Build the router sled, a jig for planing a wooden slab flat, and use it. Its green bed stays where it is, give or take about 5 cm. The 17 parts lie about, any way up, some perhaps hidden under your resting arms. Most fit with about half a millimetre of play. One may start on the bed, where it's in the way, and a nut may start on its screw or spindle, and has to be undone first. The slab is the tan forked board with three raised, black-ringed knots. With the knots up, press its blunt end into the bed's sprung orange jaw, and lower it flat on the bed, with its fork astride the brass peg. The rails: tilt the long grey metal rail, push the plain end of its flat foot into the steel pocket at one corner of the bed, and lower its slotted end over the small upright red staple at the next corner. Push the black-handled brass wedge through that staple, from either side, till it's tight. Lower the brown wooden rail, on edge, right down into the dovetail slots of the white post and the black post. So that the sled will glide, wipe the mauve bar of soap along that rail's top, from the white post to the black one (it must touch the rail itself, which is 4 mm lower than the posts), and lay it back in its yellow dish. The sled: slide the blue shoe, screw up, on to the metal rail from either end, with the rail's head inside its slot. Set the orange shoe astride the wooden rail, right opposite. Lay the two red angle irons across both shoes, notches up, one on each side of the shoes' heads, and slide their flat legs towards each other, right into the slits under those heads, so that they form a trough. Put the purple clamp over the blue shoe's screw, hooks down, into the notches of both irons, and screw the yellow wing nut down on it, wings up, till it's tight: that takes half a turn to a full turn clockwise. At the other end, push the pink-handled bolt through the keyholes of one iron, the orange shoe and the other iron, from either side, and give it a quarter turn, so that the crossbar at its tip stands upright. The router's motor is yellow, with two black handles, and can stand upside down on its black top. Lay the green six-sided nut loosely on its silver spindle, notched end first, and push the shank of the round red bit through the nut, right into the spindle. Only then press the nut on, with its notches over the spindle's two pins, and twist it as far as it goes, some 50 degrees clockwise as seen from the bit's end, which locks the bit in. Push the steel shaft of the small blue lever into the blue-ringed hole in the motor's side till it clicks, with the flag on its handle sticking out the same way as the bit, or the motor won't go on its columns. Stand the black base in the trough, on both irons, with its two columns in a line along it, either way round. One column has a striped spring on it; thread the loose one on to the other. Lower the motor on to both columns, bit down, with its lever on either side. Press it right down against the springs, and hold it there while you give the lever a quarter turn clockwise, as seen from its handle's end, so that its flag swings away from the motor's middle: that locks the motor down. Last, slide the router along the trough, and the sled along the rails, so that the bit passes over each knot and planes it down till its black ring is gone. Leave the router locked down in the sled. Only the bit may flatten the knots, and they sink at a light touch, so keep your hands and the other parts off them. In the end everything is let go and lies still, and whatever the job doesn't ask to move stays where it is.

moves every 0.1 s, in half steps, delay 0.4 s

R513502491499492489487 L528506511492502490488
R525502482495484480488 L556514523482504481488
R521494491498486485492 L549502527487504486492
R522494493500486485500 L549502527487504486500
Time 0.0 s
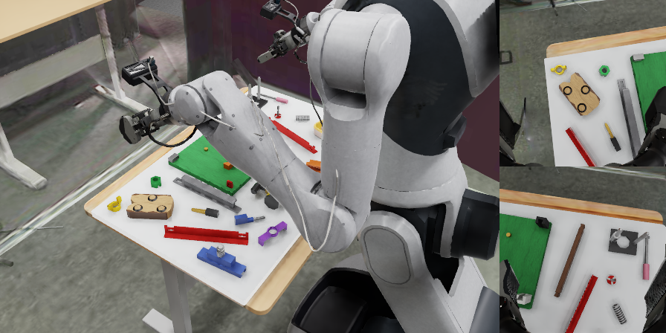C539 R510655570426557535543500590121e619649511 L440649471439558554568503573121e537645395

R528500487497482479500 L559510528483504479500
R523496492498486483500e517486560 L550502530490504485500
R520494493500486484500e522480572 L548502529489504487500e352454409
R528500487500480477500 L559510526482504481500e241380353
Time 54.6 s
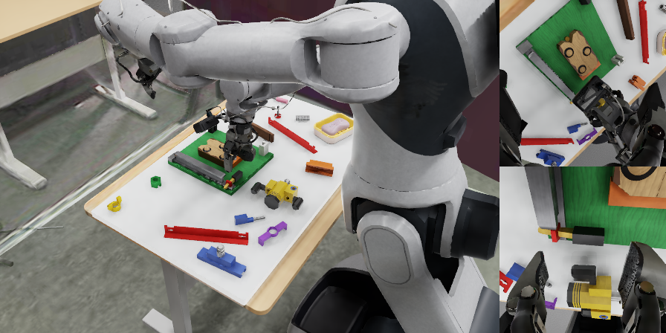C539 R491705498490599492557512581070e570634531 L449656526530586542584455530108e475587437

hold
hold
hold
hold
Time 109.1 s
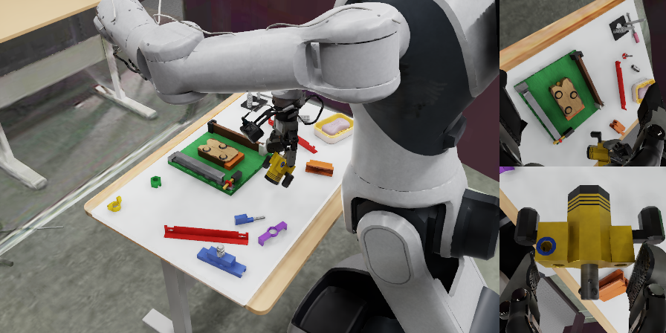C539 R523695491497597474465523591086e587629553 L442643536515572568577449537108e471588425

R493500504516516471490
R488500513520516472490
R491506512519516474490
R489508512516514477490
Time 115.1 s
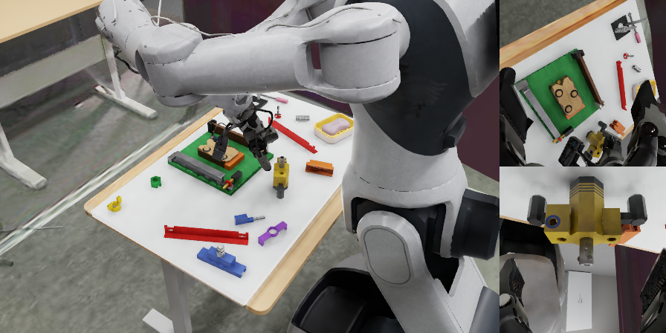C539 R515695497546588495511500599112e544599532 L442645533514573567577449540087e470588422

R464490550500522515500 L526540434487494501500
R479494534500516508500 L517528457492498500500
R480492530498516508500 L519526459492498500500
R470490534497520512500 L520532447488494499500
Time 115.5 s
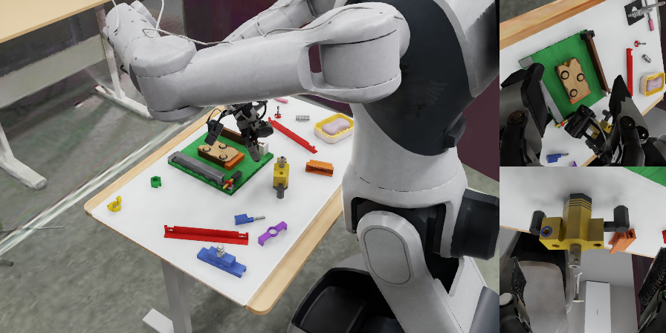C539 R509694502538591487523504597110e546596539 L446650523512578562575452546055e469589412

R465490547498524514500 L524540434486494498500e506516452
R478492529497514510500 L517526457492496500500e507516467
R478492527497514510500 L519524459494496498500
R470490534497518512500 L521528450490496499500
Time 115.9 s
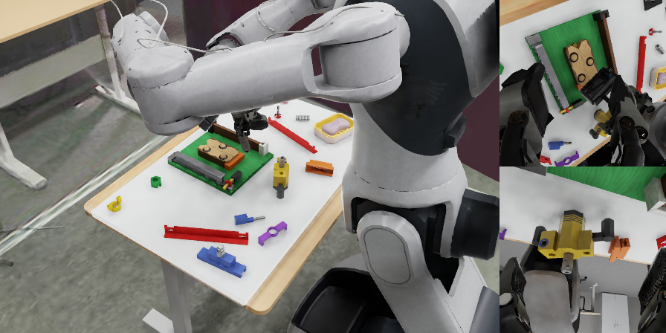C539 R504693510530594483534506594110e548594544 L450656514509582557573456552055e469589404

R466490545498524514500 L523538436485494500500
R477492531498516508500 L517526457492496500500
R480492530498516508500 L517524457492496500500
R470492534497520512500 L521530445490494499500
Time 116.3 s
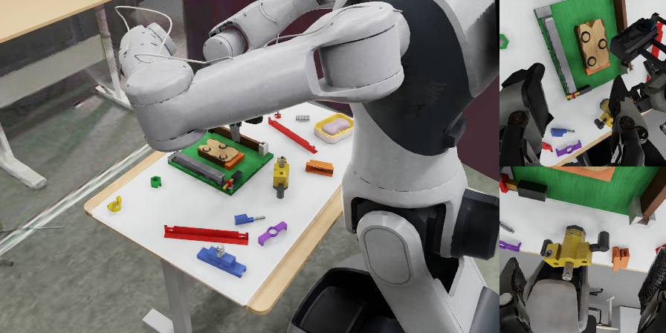C539 R498691516519596479544511589110e552594549 L453662504508586551571459557055e470591397

R466492545496524514500 L525538436488494499500
R480496530498514508500 L517528457492496500500
R480494530498514508500 L517526459492496500500
R472492534497520512500 L520530447488496499500
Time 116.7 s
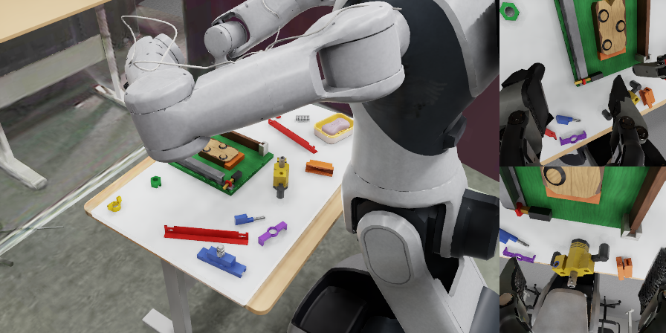C539 R492689523509597476554516583110e555594553 L457667494505589545569464563055e471591391

R465490547498524514500 L526538432486494498500
R480496530498516508500 L519526458492496500500e513512474
R480496528497516510500 L519526458492496500500e513514474
R472494534497520512500 L522530448490494497500
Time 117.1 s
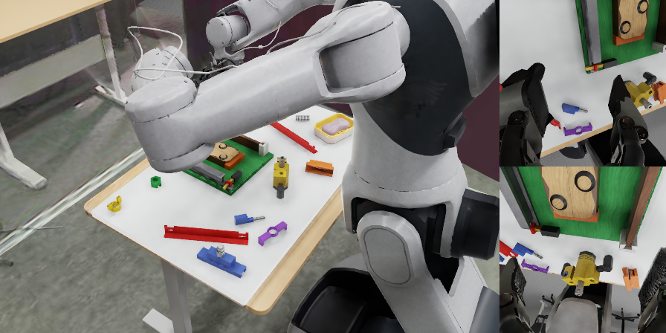C539 R487688529499597474562521575110e558595556 L460673484504592539566468568055e473591385

R469490546496522514500 L525536436488494499500
R480494530498514508500 L517526457492496500500
R495500513499506502500 L519526458492496498500
L521530445488494499500
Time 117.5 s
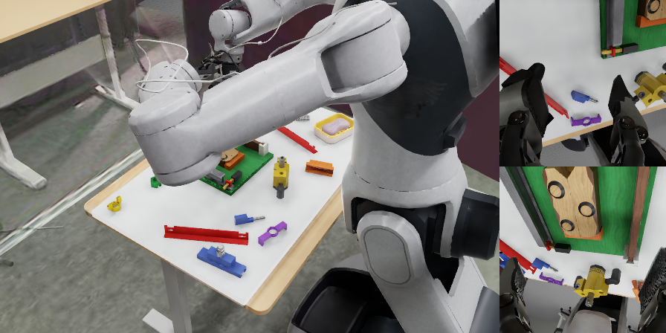C539 R481687536487596474569528567110e561596558 L464678474503594533564473572055e475592380

L526538432486494498500
L519524458492496500500
L517526457492496500500
L522530448490496499500
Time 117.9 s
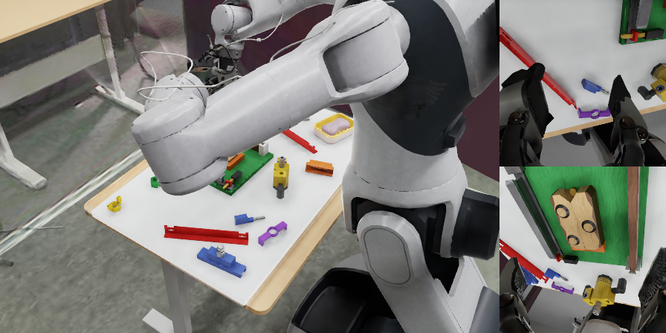C539 R477686541481595474573531561110e562596560 L467684464502596526561478576055e477592375

L526538432486494498500
L518524455490496499500
L519524458492496500500
L522530448490494499500
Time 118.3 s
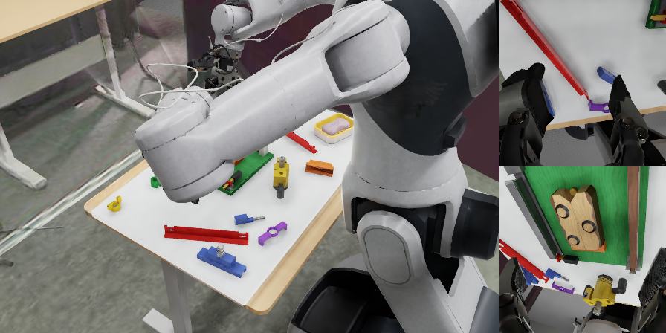C539 R477686541481595474573531561110e563597560 L471689454501598520558483580055e479592372

L527536437486492498500
L518524455492496500500
L515520465494498498500
L513520466492496498500
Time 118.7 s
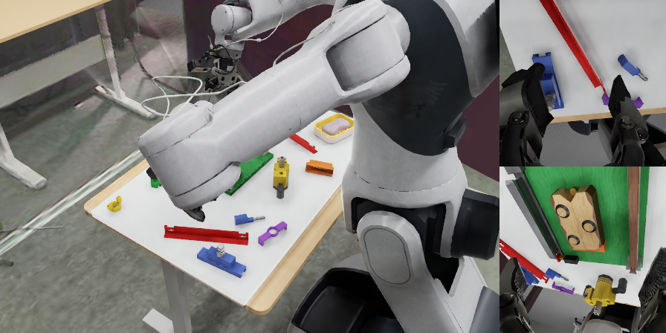C539 R477686541481595474573531561110e563597560 L474695445500599513555489583055e481592369

L513520466492496498500
L511516472e511506488
L509512475496498501500
L509510482
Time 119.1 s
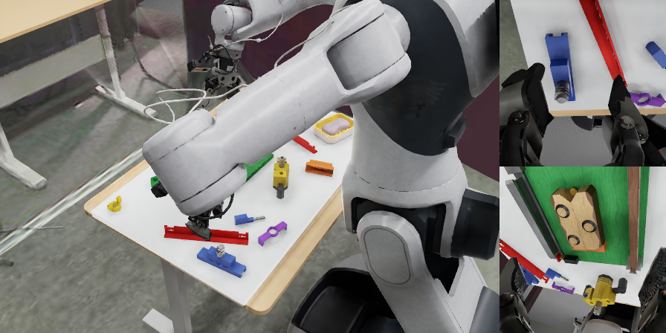C539 R477686541481595474573531561110e563597560 L478700436501600507552494585055e483592366

L507506487498498499500
L505506487
L505508487496498499500
L506508485
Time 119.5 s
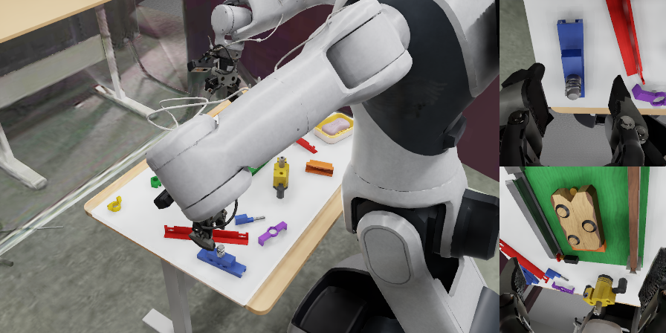C539 R477686541481595474573531561110e563597560 L479702431501600503550497586055e484593365

L505506489
L504504493
L501502496
hold
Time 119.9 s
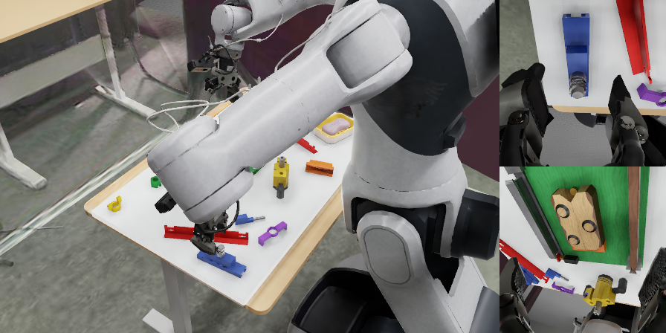C539 R477686541481595474573531561110e563597560 L480704429501600502549498587055e484593364

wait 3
L510516494498500499493
L517530490498500499493
L517524492
L512522495
L509522498
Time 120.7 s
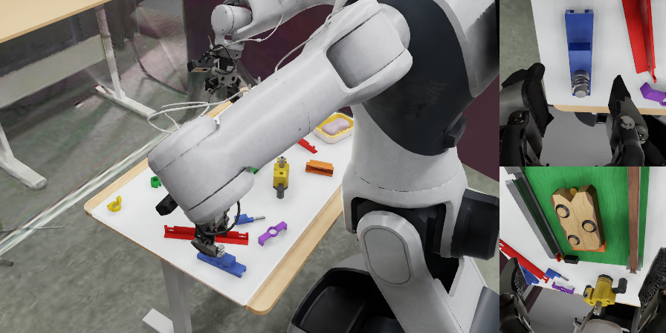C539 R477686541481595474573531561110e563597560 L481704427501600501549499587053e485593364

L509518498
L504516499
L502516501
L502516501
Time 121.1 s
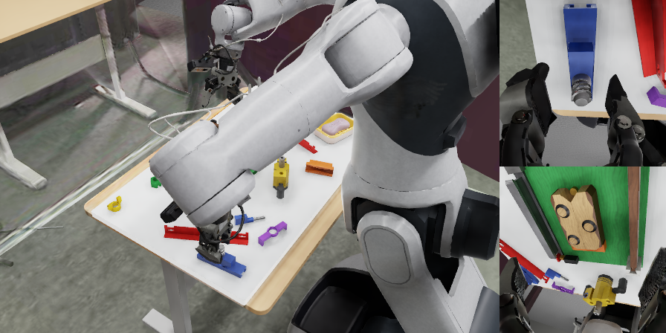C539 R477686541481595474573531561110e563597560 L483709426501600501549499587048e485595365

L502514501
L502514501
L502516501
L502510501
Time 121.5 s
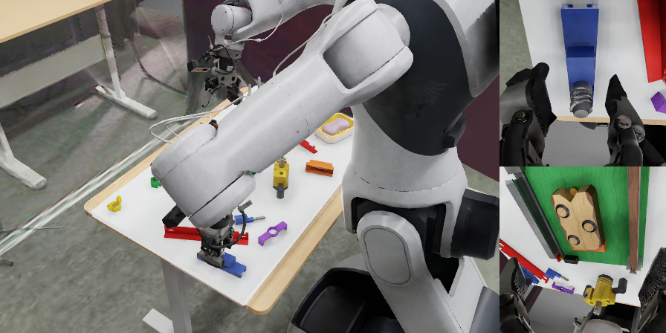C539 R477686541481595474573531561110e563597560 L484712426501600500549499587048e485597366

L502504501500500500460
L501502502500500500460
L501502502500500500464
L502500501500500500477
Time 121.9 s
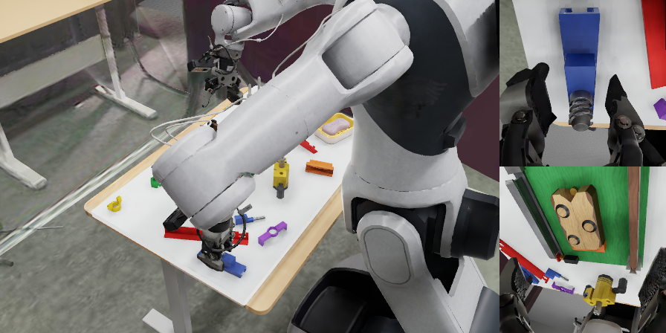C539 R477686541481595474573531561110e563597560 L484715426501600500549499587048e485599366

L501500502500500500477
L501500502500500500477
hold
hold
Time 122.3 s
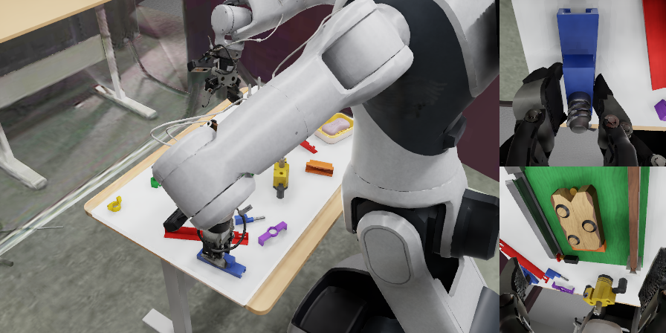C539 R477686541481595474573531561110e563597560 L484715426501600500549499587024e485599366

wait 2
L501470504
L500438506
L501438535501502502490
L505454561503504503490
L515462576504506501490
L515476576502506501490
L516490581502506501490
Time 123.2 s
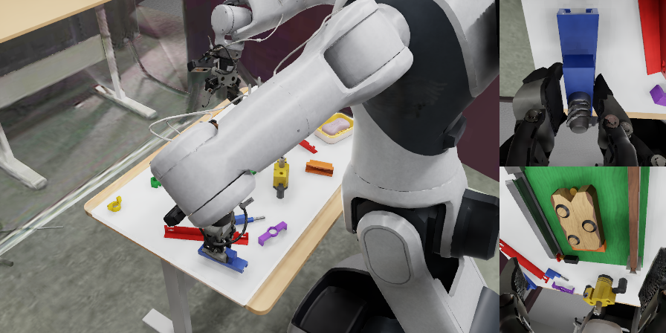C539 R477686541481595474573531561110e563597560 L484709426501600499549500587024e485596366

L516498581502506501490
L508498556
L509498554
L510500563501502502490
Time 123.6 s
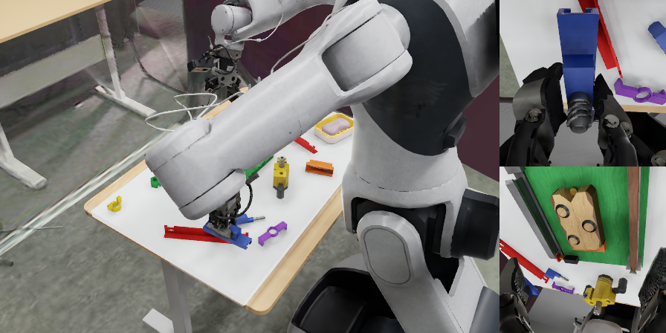C539 R477686541481595474573531561110e563597560 L488703439501600499552500586024e482599372

L515498578501506502490e447456616
L499496549498508506490
L499498551499506504490
L511504561499504502490
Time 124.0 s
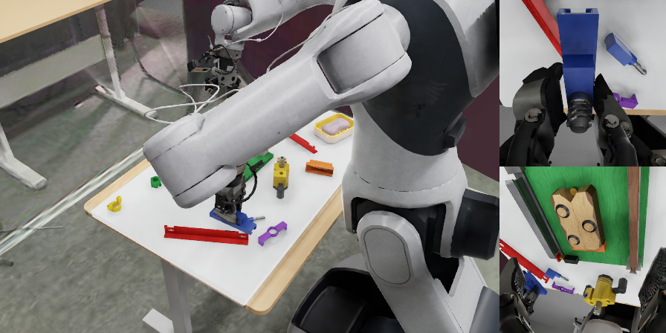C539 R477686541481595474573531561110e563597560 L491704451502600501553498585024e478602382

L514504574501506502490
L508502550
L506504541
L506504539500502500490
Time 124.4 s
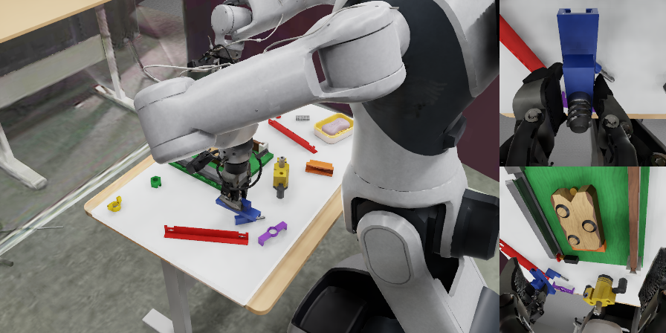C539 R477686541481595474573531561110e563597560 L494704462501600500556499583024e472597399

L506504539
L504502532499502502490e501488544
L506502526e500482541
L500500523
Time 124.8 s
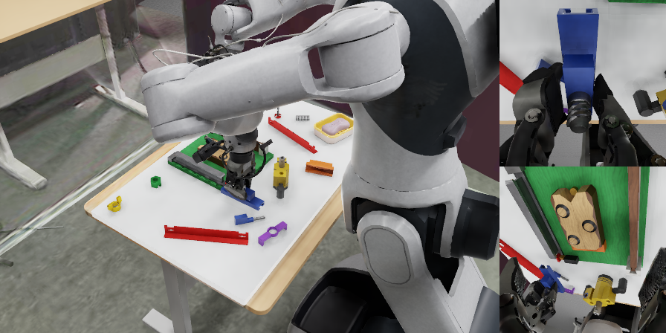C539 R477686541481595474573531561110e563597560 L496705472501600500557500582024e471598410

L498500516502502501490
L500500516
L502500515e502480533
L504500518e502476540
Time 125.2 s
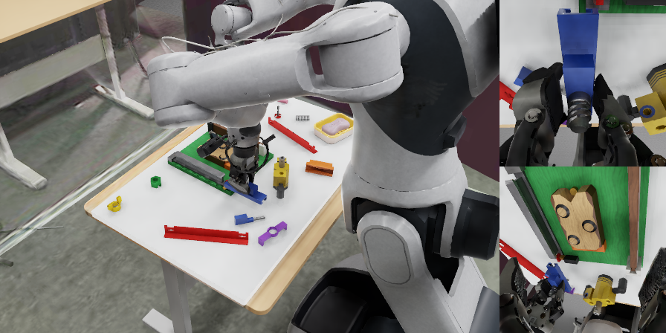C539 R477686541481595474573531561110e563597560 L497706478501600500558500581024e472597418

L495498513
L494500507
hold
hold
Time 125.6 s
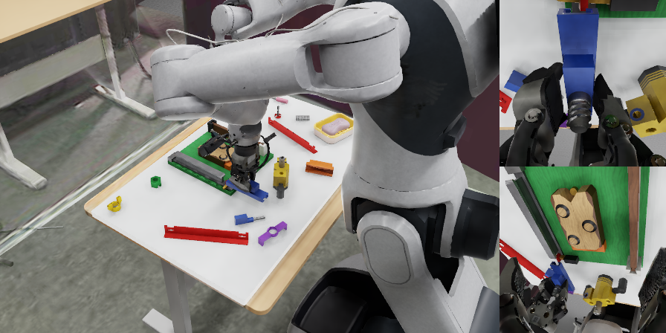C539 R477686541481595474573531561110e563597560 L499706480502600501558499581024e472595422

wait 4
L495498505
L490498508499502502490
L487498509e502478523
L489500510e501474527
L488500505
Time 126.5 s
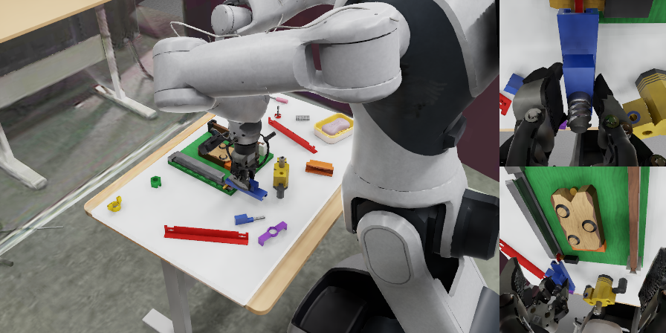C539 R477686541481595474573531561110e563597560 L498706482501600501559499581024e472593425

L494500500
hold
hold
hold
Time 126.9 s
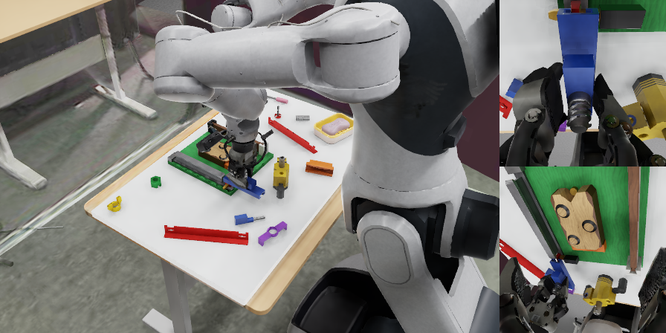C539 R477686541481595474573531561110e563597560 L496706483500600500559499580024e473590428

L498498499
L496498499
hold
Le500490508
Le500490508
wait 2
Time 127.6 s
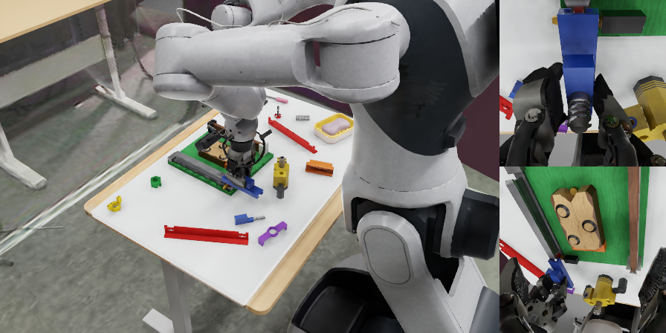C539 R477686541481595474573531561110e563597560 L495706484500600500560500580024e473590429

hold
hold
L499500502
L499502504
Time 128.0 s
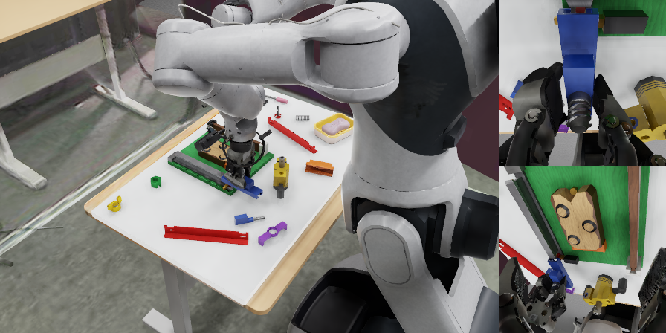C539 R477686541481595474573531561110e563597560 L495706483500600500560500580024e473588430

hold
Le502490509
Le500490508
L496498499
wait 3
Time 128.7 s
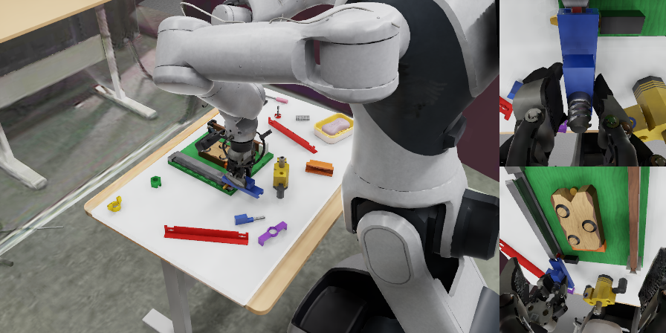C539 R477686541481595474573531561110e563597560 L495706484500600500560500580024e473588431

hold
L496500501
L495500505
L492502506
L492500506e505482520
L490500506e505478522
L486498507
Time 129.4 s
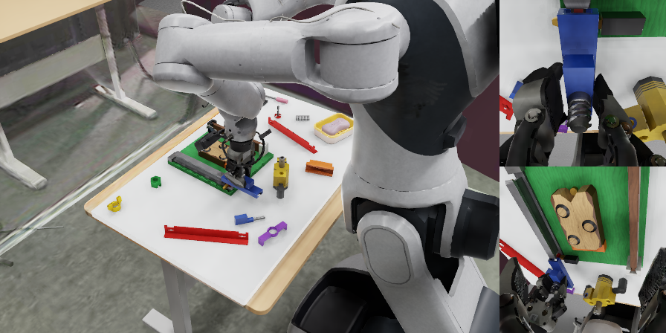C539 R477686541481595474573531561110e563597560 L495706484500600500560500580024e473587432

L488500507
L492500506
L495500505
Le503490511
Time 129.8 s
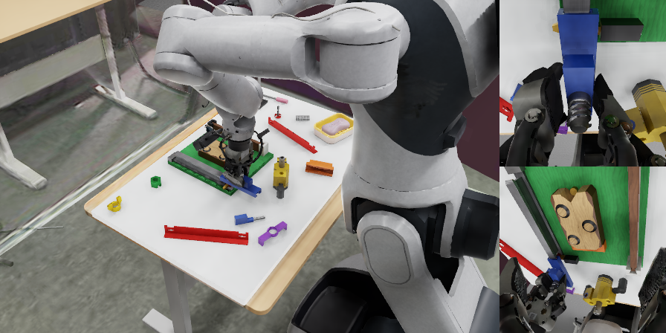C539 R477686541481595474573531561110e563597560 L494706485500600500560500580024e474585434

Le503490511
hold
hold
hold
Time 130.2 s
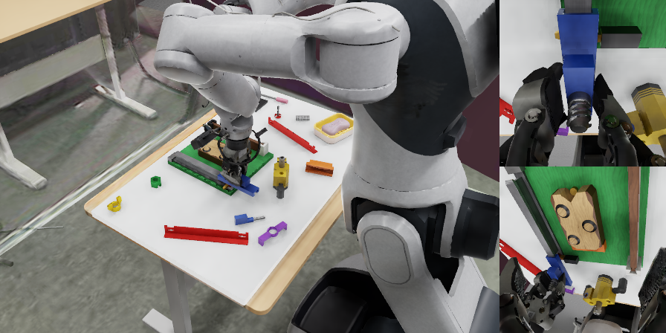C539 R477686541481595474573531561110e563597560 L493706485500600500559500580024e474584435

L493500504
L487500509
L490500506
L492500506
L490500508
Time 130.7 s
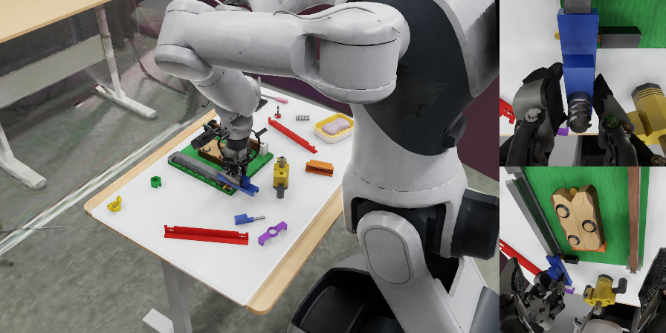C539 R477686541481595474573531561110e563597560 L492706486500600500560500580024e474583436

L490500508e506488516
L490500506e506486516
L488500507
L490500506
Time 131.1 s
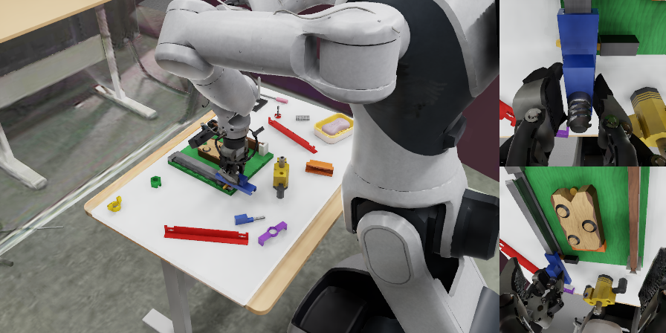C539 R477686541481595474573531561110e563597560 L491706487500600500559500580024e475583437

L495500503
hold
hold
hold
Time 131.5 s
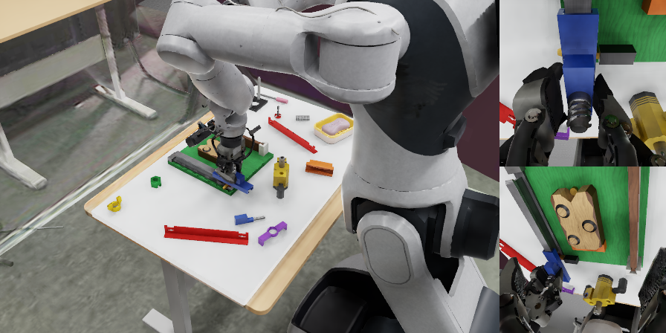C539 R477686541481595474573531561110e563597560 L489706488500600500559500580024e476581439

L487500509
L476500519
L469500523
L475500518
L479500515
L487500509
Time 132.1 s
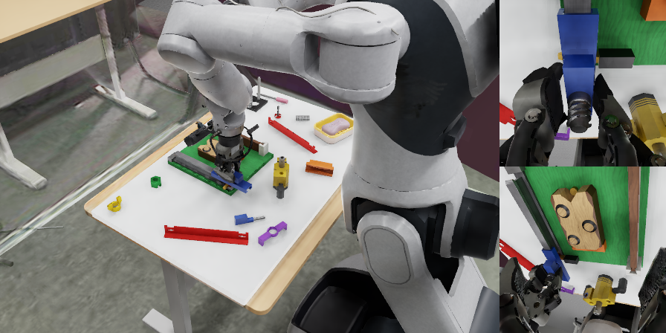C539 R477686541481595474573531561110e563597560 L487706490500600500560500580024e476581440

L490500508
L487500509
L487500511
L487500511
